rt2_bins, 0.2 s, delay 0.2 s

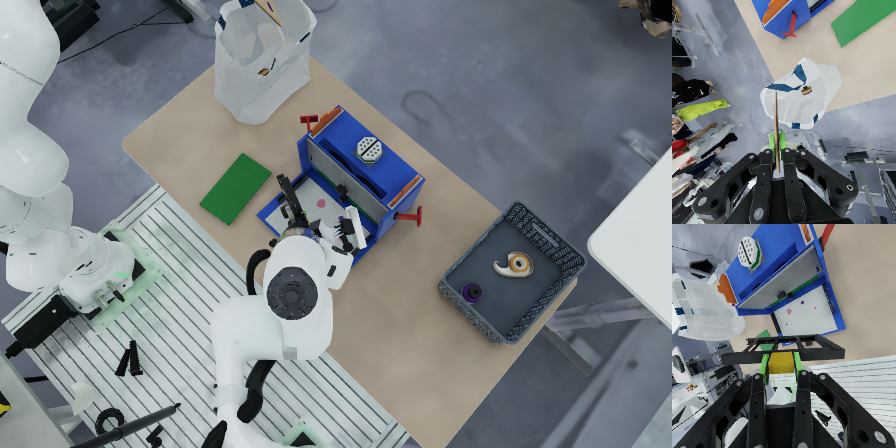R 406 -34 300, 41 36 -84, -30 -81 -50, 35. L 669 414 465, 41 -9 -91, -81 43 -41, 6. Camera 255 -259 1183, 21 20 -96, 68 -73 0

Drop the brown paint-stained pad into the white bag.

0 128 128 128 128 128 128 255 128 128 123 128 128 128 255
